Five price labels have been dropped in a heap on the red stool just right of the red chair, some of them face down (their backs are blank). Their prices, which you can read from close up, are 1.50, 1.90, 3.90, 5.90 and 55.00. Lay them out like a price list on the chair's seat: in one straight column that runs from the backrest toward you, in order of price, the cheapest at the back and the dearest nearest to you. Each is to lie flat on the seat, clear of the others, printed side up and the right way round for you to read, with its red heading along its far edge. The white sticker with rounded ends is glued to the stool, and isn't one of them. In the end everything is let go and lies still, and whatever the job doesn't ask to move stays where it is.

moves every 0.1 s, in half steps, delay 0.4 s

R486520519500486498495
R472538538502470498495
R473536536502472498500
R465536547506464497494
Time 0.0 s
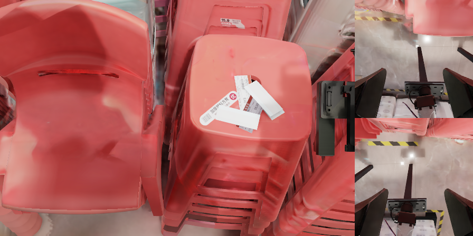C562 R569649316502589546600498500087 L420650313496589546600502504087

R461538557508458497494
R465530547506464499500
R463532551506460499495
R461534555508456499495
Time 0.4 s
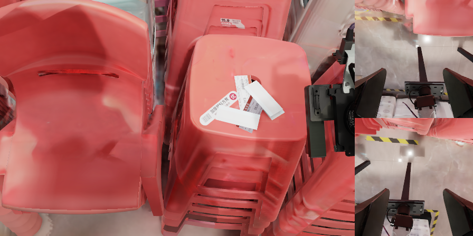C562 R567655319499590544600497509082 L420650313496589546600502504087

R450542558508448497491
R446546563506444497494
R444542563508442497491
R446538561508442499494
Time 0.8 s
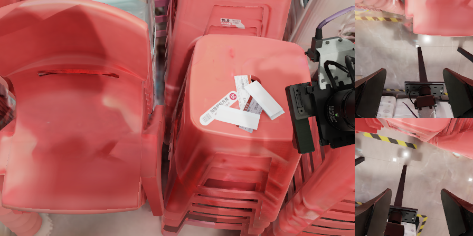C562 R562660325493589545596495526075 L420650313496589546600502504087

R444538559508442499500
R444540557506442499500
R442542559508442499500
R442540563508442499500
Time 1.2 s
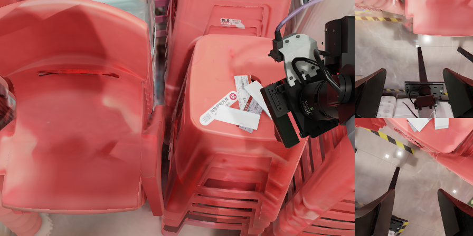C562 R556667332485589543588493546066 L420650313496589546600502504087

R446540565510444499500
R445540569512444501500
R457530554512456503500
R459532554512460503500
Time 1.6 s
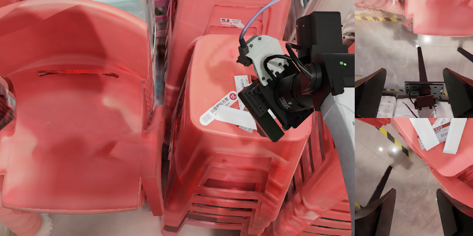C562 R548677340475590536571492570062 L420650313496589546600502504087

R457538554510460503500
R457542556510462503500
R459548550506466503500
R464542543506470503500
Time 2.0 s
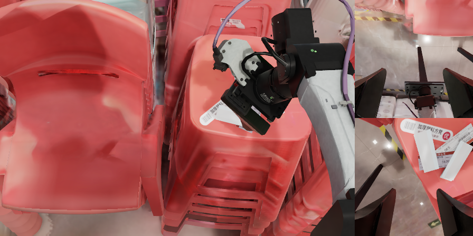C562 R543686348469590530553490584062 L420650313496589546600502504087

R468532541506474505500
R471526535506478505500
R473514526506482505500
R476512518504486504500
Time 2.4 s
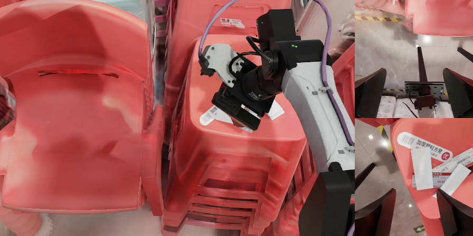C562 R540694354466590526541489591062 L420650313496589546600502504087

R477510514501488506500
R479514512499490506500
R479516510499490506500
R481516510499492506500
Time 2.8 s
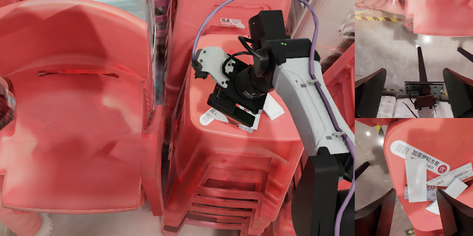C562 R538701359464590524532488594062 L420650313496589546600502504087

R479514510499492506500
R479516508498492504500
R481512506498492504500
R481504506500492504500
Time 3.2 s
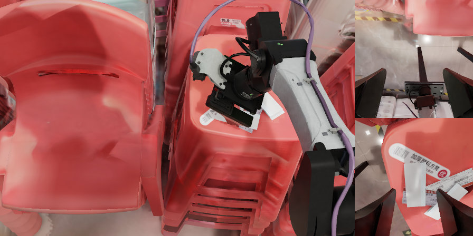C562 R537703360464590522530489595062 L420650313496589546600502504087

R483498506499494506500
R483496506501494506500
R484496504499494506500
R484498502499494506500
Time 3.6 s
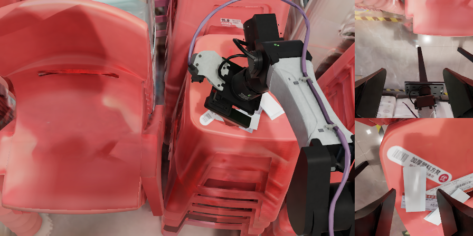C562 R537706360464591521529490595062 L420650313496589546600502504087

R486500501500496504500
R490502495
R494502495
R498502496
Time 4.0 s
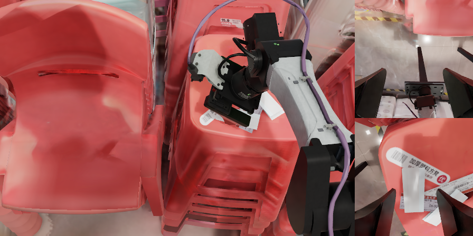C562 R536705361463590521529489595062 L420650313496589546600502504087

hold
hold
R502506500494500499500
R504512502492500499500
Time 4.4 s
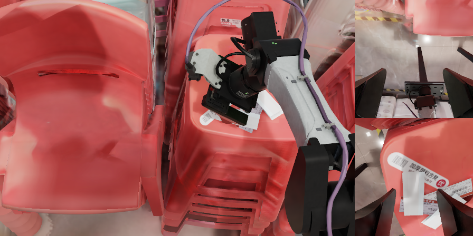C562 R534705361461590521527489596062 L420650313496589546600502504087

R504520500490500499500
R507524491488502499500
R507522487488502499500
R507516491492502499500
R507514493492502499500
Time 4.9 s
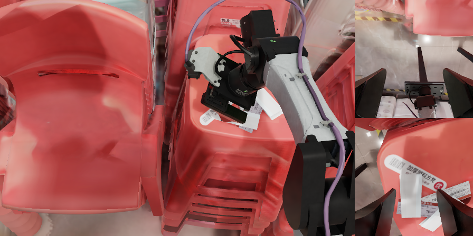C562 R534706363461590520527490596062 L420650313496589546600502504087

R507514493492502497500
R507518491492502497500
R507516489492502497500
R507516489492502497500
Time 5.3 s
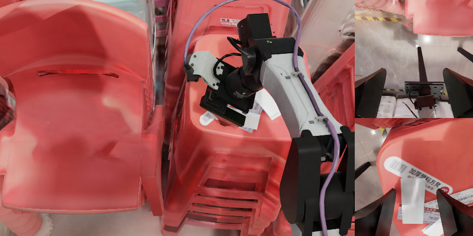C562 R534710362461591517527494596062 L420650313496589546600502504087

R507516491492502497500
R507514491492502497494
R507514489494502497494
R507514491494502497489
R507514493494502497489
R509514493496502498489
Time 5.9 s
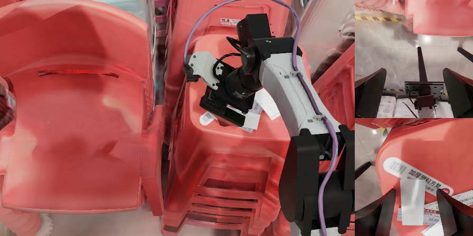C562 R534711362461591516527495596061 L420650313496589546600502504087

R508512497496502498489
R508512497498502498489
R508512499498502496489
R510512501498502496489
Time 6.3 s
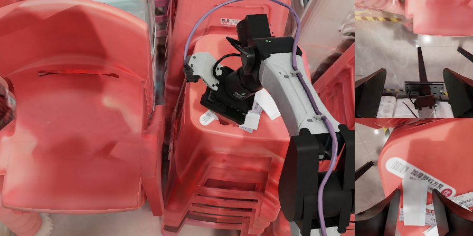C562 R534711361461591514526497596048 L420650313496589546600502504087

R510512499498502496489
R510512501498502496494
R508512501500502496494
R508512501500502496494
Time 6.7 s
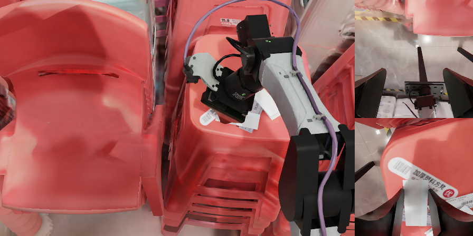C562 R534711361460591513526498596036 L420650313496589546600502504087

R508512499498502496504
R506512499
R506512499
R506512499
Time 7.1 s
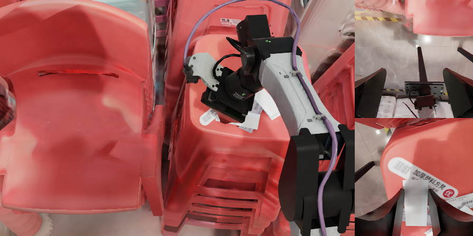C562 R534711361460591513526498596036 L420650313496589546600502504087

R506512499
R504512498
R506512499
R506494501502500498500 L509506509507496491500
R506474503508500499500 L518512518516490481500
R500450500510504501500 L528518527523486472494
R496426498514506505500 L535506531531484467494
R485402489511516513500 L535494537538484463493
R476380482510524521500 L534490541540482462500
R460364474505532531500 L534492543538484461494
R447362467500536540500 L536492544536486459500
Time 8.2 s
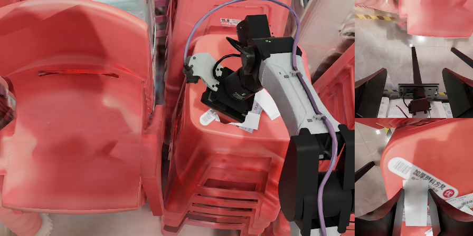C562 R534711361460591513526498596036 L422655314500589545600496507085

R439376462494536548500 L536490546536488459494
R434394458487536551500 L534490543536488457500
R431406461485536553500 L536488544536490457495
R431408469487534553500 L534484541536492455500
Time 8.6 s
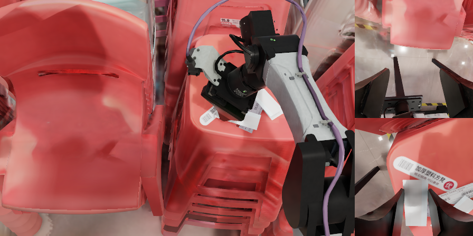C562 R532704360458589518537499593036 L427659318512582556596476515076

R430406479491534555500 L534482541534496455495
R429404485493532556500 L534480539534498455500
R429406487493532558500 L535478537532500455494
R430408491495530558500 L535478533532502455500
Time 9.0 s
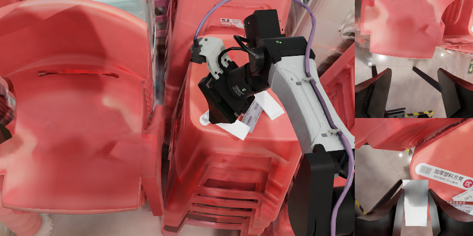C562 R526699354446583516553518583036 L432664322523573565588457518070

R430408493494528560500 L533476529530504455500
R430406497494526560500 L532476527530506455500
R432404500494524560500 L532474523528508454500
R432402500494522560500 L532474521528510454500
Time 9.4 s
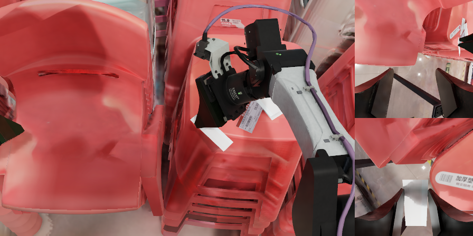C562 R520698351436575517561536571036 L436668326533563570578440517064

R432400500494520562500 L534476519524514454500
R432396500494520562500 L533480517522516454500
R432392498494518562500 L533486515518518456500
R432388498496516560500 L535494511516520455500
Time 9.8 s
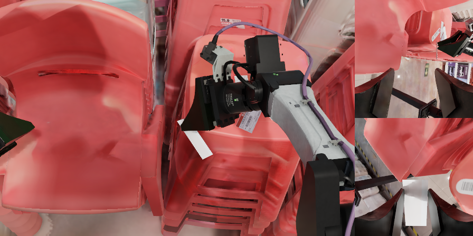C562 R512699348424562521563559551036 L442671329547548574560421513062

R432382498496514560500 L537492510514524457500
R432380496496512562500 L544492506514526459500
R432376494496512562500 L550490503512530461500
R432378492494510562500 L558492497512532463500
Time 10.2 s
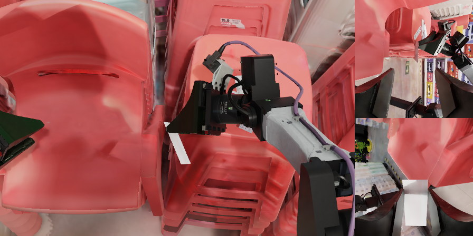C562 R505700346416548525554578531036 L447674331559533574542409507062

R433382490495508558500 L563492496509534467500
R439392490495506554500 L561490494509532471500
R452412494496506544500 L551486493508528479500
R462426496497508536500 L543484490508524483500
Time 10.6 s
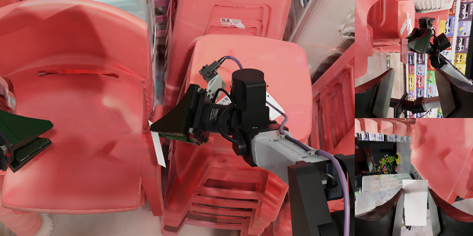C562 R496697345410532531538592513036 L452678333571519568522403505062

R470430499499508530500 L535486489507520487500
R474432500504506526500 L531492491505516488500
R478438498504504522500 L527496490503514492500
R482444498504504520500 L525498490503514492500
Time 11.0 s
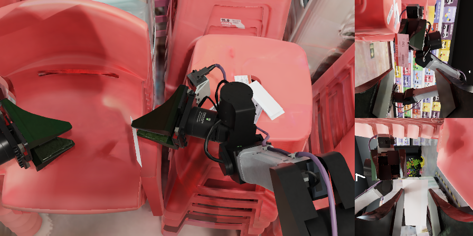C562 R487690342407516532518598503036 L461680333581509558508400504062

R482446496504504518500 L523500490503512494500
R482450496504504518500 L523502492501512494500
R482450494506504517500 L521500492503512494500
R488452497509504515500 L515498493502510496500
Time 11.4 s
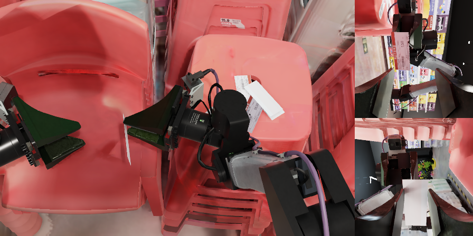C562 R484688342406511533510599497036 L464679333584505554504400503062

R492452499511502511500 L509496493502508496500
R496452500511502511500 L507494495504506498500
R496454500513502509500 L505494494504504498500
R496456500513502509500 L505498494
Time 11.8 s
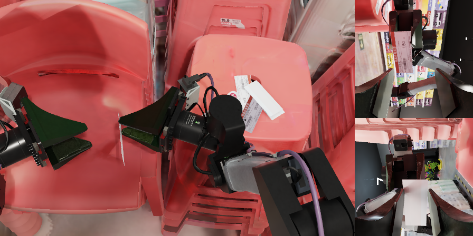C562 R481687341406507535505600493036 L468680333587502550501400504062

R496456500513500507500 L505498494
R496462498511500507500 L504500496
R498466498510500505500 L504500496
R498470498508500505500
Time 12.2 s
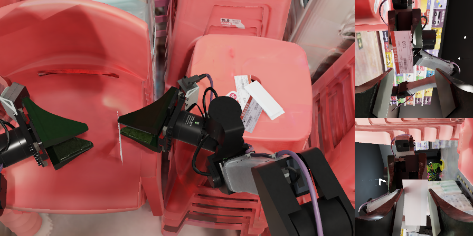C562 R481686342407506535503600492036 L468680333587501549500400503062

R500476500506500503500
R500478500506500503500
R500480500
R500482500
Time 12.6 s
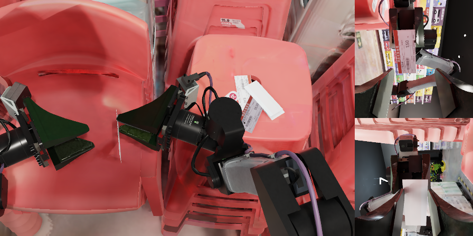C562 R481684342407503536501600495036 L469680332588501548499400502062

R500486500
R500494500
hold
hold
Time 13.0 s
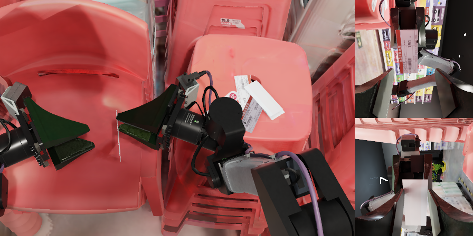C562 R481683341407502536501600496036 L469680332588500547499400502062

hold
L522506498
L538510498500496502500
L548512498
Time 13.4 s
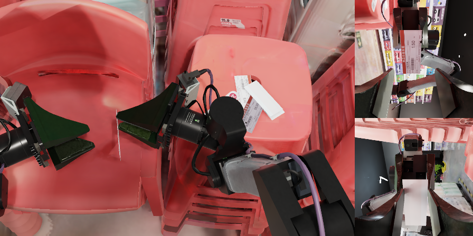C562 R481681341407501536500600497036 L469680332588500547499400502062

L530508505502490502500
L519500516506488503500
L516498518506488503500
L518496518508490503500
L515496515508492503500
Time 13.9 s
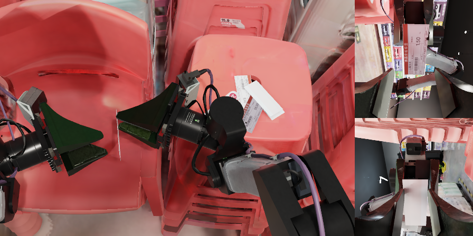C562 R481681341407501536500600497036 L476681330590502544499400505062

L510496517508490503500
L510496517508490503500
L512496517508492503500
L513496515508492503500
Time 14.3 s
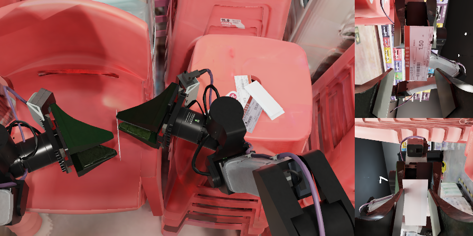C562 R481681341407501536500600497036 L479682330589502545499400506062

L508494517508492503500
L502494516508492503500
L499494516508492503500
L497494516508492503494
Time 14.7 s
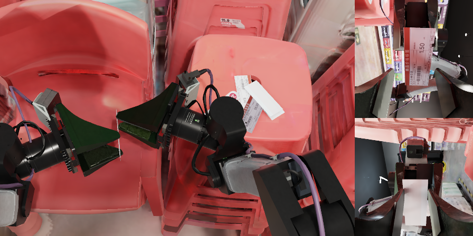C562 R481681341407501536500600497036 L482682330589502546500400506062

L497496516508494503494
L497494514508494503489
L497494512506496501489
L497494512506496501489
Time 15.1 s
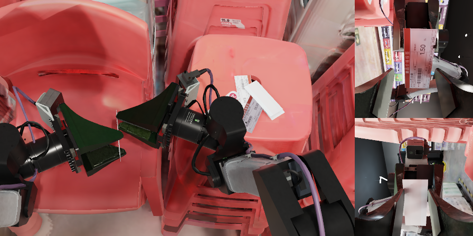C562 R481681341407501536500600497036 L483682330589502546500400506061

L499494508504498500489
L499498508502498500489
L499500506500498500489
L498504504498498500489
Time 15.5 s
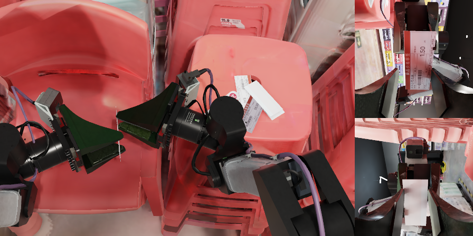C562 R481681341407501536500600498036 L483682331588502548500400504047

L498506504498498500489
L500506504498498500494
L498504504498498500494
L498504502498498500494
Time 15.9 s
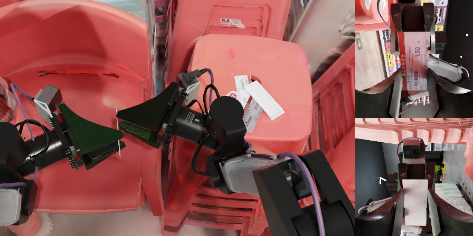C562 R481681342407501536500600498036 L483681332588501548500400501036

L500504502498498500504
L500504502
L498504502
L498504502
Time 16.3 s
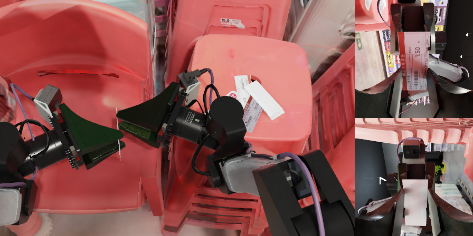C562 R481681342407501537500600498036 L483681332588501548500400501036

L500504502
hold
L498504502
L498504502
hold
R500500498498498500527
R500500498498498500527
R500500500500500500518
L503492488502506500500
R502502504 L505488486504508500500
L505488486504508500500
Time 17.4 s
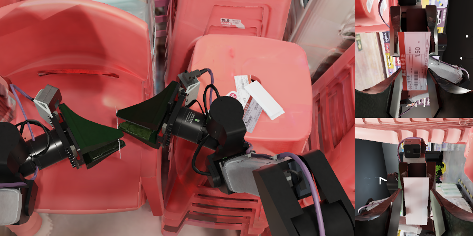C562 R481681342407501536500600497052 L483682333587501550500400502036

R516502505 L489488487504506500500
R529502507 L473488485504506500500
R547502510502502496500 L461490486508506503500
R559504510503502494500 L451492489509506507500
